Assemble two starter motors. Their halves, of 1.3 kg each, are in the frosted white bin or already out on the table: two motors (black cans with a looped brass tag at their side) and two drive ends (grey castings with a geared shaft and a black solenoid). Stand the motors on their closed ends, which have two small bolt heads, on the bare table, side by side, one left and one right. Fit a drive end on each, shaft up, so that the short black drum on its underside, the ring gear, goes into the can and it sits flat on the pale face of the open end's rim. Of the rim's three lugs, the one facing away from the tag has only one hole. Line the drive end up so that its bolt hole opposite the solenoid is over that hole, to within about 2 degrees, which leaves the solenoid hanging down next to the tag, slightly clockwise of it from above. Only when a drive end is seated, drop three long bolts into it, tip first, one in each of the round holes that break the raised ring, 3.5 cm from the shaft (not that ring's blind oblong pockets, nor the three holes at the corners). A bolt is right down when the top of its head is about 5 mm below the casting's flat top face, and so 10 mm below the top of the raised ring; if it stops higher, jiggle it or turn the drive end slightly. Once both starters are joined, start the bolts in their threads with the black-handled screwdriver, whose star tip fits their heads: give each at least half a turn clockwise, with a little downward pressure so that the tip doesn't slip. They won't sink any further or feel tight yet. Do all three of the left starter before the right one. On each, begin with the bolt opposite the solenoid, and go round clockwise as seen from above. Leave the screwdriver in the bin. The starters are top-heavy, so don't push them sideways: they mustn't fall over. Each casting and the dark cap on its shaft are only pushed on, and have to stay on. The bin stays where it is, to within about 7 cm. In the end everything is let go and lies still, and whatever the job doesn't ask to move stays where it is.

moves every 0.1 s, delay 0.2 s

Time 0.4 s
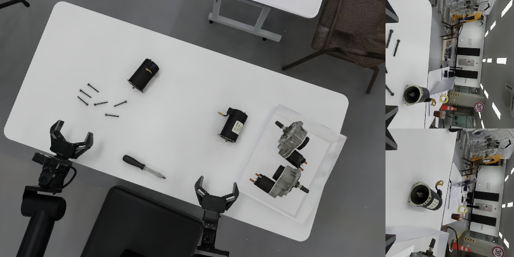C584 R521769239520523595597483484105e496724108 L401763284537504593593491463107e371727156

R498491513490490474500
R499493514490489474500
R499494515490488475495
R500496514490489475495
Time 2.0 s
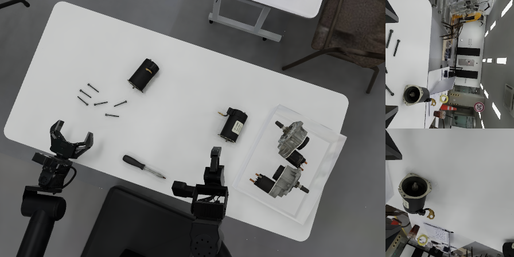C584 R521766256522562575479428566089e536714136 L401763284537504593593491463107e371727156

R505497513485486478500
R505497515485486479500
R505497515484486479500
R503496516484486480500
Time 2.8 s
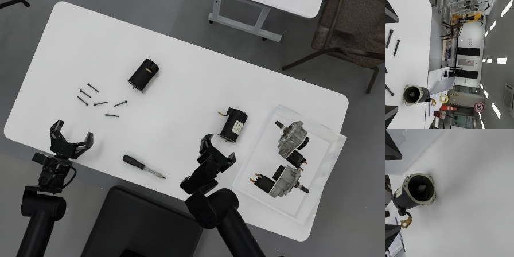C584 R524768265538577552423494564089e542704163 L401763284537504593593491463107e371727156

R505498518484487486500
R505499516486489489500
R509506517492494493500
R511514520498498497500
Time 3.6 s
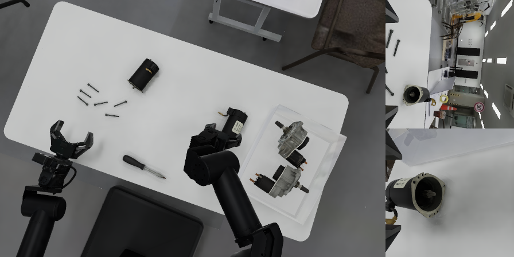C584 R529772276548579538414533540089e532695186 L401763284537504593593491463107e371727156

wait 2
R506511505500501500500
R512522510499502500500
R514524510499502500495
R512520510500502500495
R510515507
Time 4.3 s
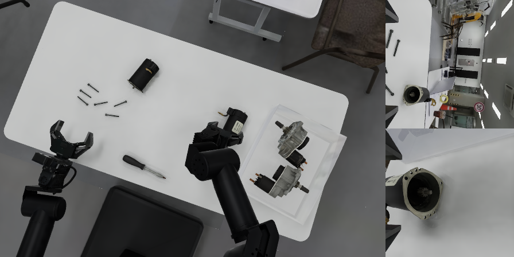C584 R532778278548580537415532541088e528696188 L401763284537504593593491463107e371727156

R507511505
R504505502
R502501501
R501500501500500499460
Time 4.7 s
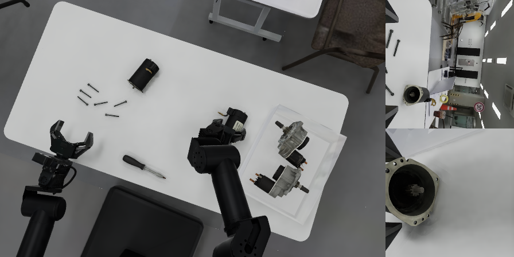C584 R536783281548580536415532542084e523696192 L401763284537504593593491463107e371727156

R500500501500500499460
R499500500500500500460
R499500500501500501460
R499500500501500501460
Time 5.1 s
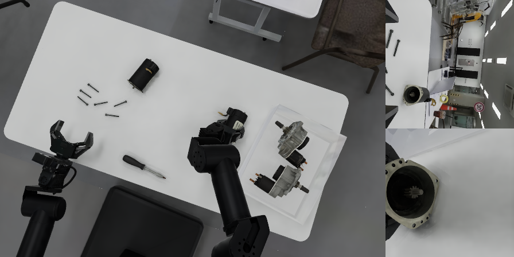C584 R536784281549579536416534542062e522696192 L401763284537504593593491463107e371727156

R500500500500500500460
hold
hold
hold
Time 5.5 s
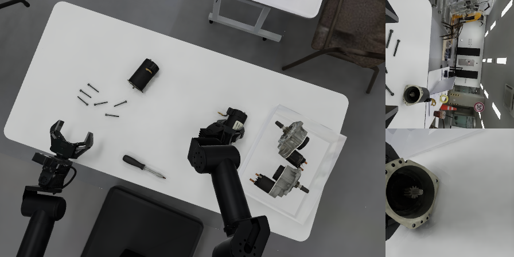C584 R536784281549579536415533542062e523696192 L401763284537504593593491463107e371727156

hold
R498488500
R497476500
R494471504506506502490
R491471508512512505490
R484480505514514508490
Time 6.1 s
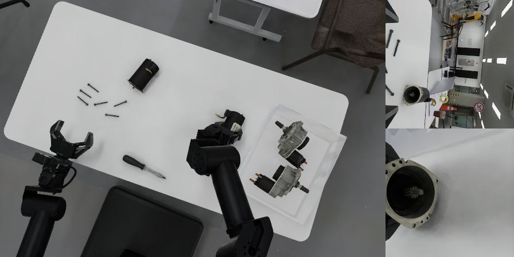C584 R533780279548580535415532543062e525696190 L401763284537504593593491463107e371727156

R482486502514515508490
R484488502514516508490
R484489502515515509490
R484490503515515509490
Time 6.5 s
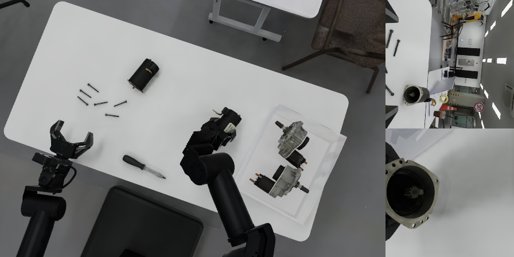C584 R527774280547579539424514563062e528701184 L401763284537504593593491463107e371727156

R486491502514516509490
R485492503514515510490
R483491504515515510490
R484491504515515510490
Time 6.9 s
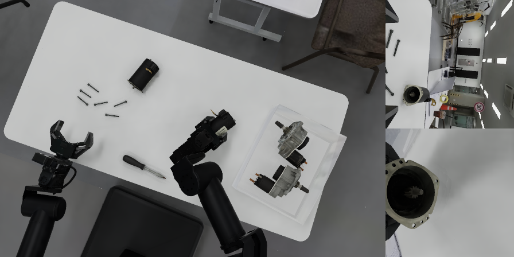C584 R520772279546577544440491580062e525708178 L401763284537504593593491463107e371727156

R484492504514514510490
R484492504514514510490
R485491504515515511490
R484490504515514511490
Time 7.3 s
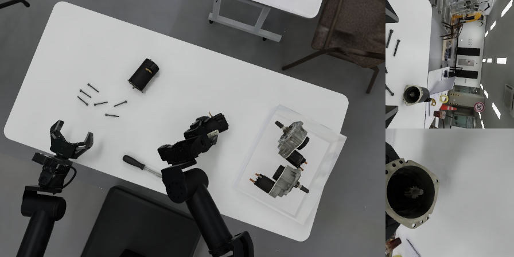C584 R513772279545576548461468587062e519714174 L401763284537504593593491463107e371727156

R485490504515514511490e484507498
R485490505515514511490e484505500
R485490505514513511490
R484491504514513512490
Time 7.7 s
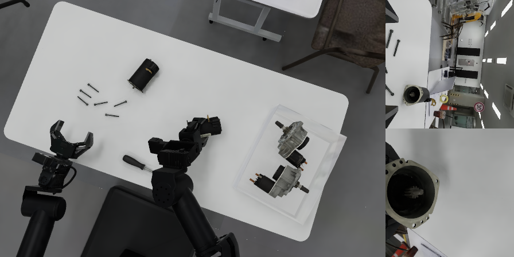C584 R507771279543574552488448584062e511719172 L401763284537504593593491463107e371727156

R486492504514514512490
R486492504514514512490
R486491503514513512490e482502502
R486491503514513513490e487500503
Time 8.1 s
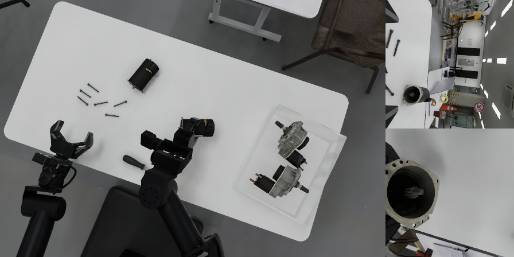C584 R501770279541571557514433573062e502722170 L401763284537504593593491463107e371727156

R486488505514513511490
R484485507514513512490
R484485507514512512490
R486481509515511511490
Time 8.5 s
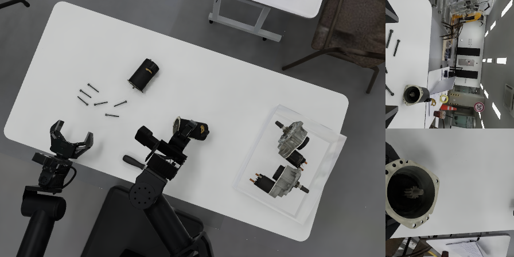C584 R495772278539570559543429556062e496723171 L401763284537504593593491463107e371727156

R486482509515511511490
R487484508515512513490
R488483508515513513490
R488484508514513514490
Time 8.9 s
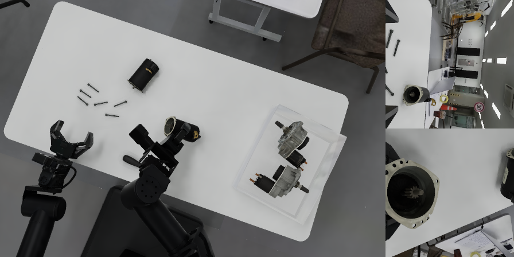C584 R488771277537567564564432535062e496722173 L401763284537504593593491463107e371727156

R488485507514512514490
R489486507514512514490
R487489505513512515490
R486490505513512515490
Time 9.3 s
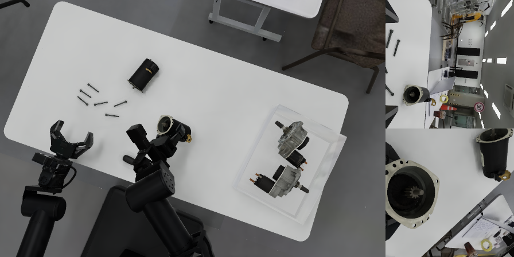C584 R482769278536564568582443510063e496723170 L401763284537504593593491463107e371727156

R486489505513513515490
R485491504512512516490
R484492503512511516490
R482492503512512516490
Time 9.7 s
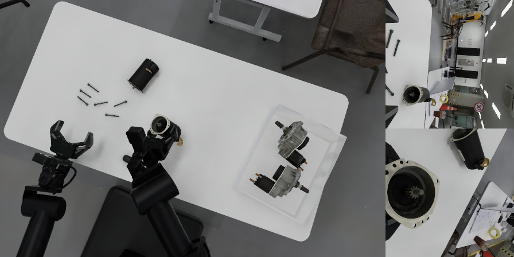C584 R475767278534561572592463488063e495725166 L401763284537504593593491463107e371727156

R479493503512511516490
R478496503511509514490
R478497502510508513490
R484503503506504507490
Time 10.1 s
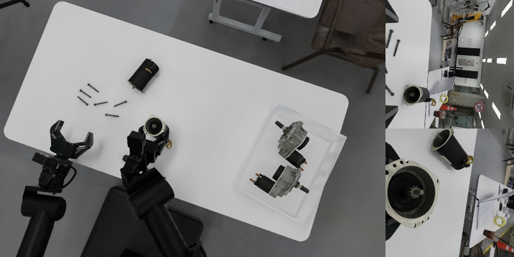C584 R467767278532557575594489468063e494726163 L401763284537504593593491463107e371727156

R490506505503501501490e504495513
R497500506503501499490e504496511
R500491508504500499490
R501488508504500500490
